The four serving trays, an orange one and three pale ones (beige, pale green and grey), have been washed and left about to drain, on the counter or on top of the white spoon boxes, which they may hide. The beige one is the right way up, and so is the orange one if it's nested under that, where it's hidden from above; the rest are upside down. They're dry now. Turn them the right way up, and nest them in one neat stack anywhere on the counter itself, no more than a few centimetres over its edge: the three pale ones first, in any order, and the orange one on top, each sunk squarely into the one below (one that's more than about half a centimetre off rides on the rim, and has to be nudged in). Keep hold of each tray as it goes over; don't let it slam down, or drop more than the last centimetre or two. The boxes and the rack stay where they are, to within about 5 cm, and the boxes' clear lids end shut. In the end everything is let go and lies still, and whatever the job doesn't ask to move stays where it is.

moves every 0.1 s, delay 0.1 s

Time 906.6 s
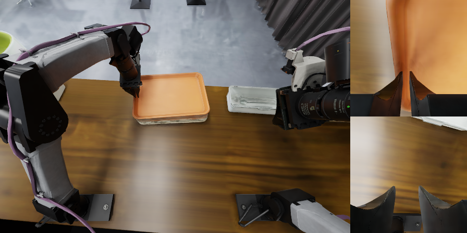C562 R575592296506586551597484517033 L459624339499599516600500508009

L500507498
L500503500
L500501500
hold
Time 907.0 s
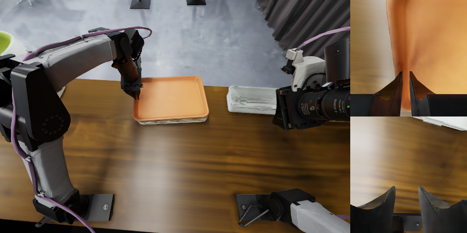C562 R575592296506586551597484517033 L459626339498599515600501507009

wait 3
L501501500
L501502501
L502503501
L502504501
L501503501500500500514
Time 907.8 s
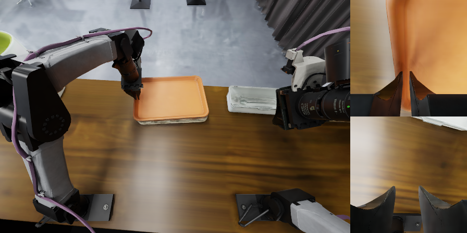C562 R575592296506586551597484517033 L459627339497599515600501508009

L501502501500500500511
L500501500500500500514
L499500499499500501505
L499492499499500501505
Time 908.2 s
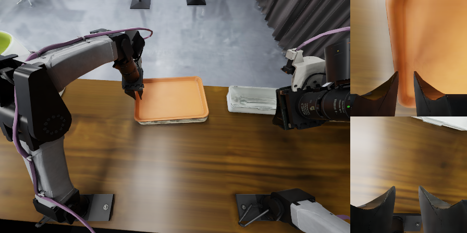C562 R575592296506586551597484517033 L460627339498599516600500508023

L498484500
L496471502502501501506
L494463505504501500505
L481458497508502500508
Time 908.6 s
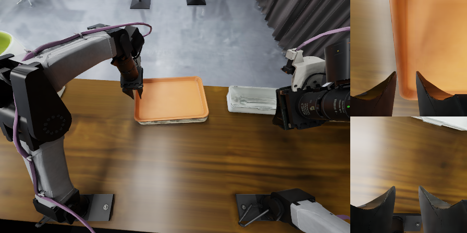C562 R575592296506586551597484517033 L460623338497599513600502508029

L469453491512503500505
L462454482514504500500
L459460478513504500500
L462472475510504502500
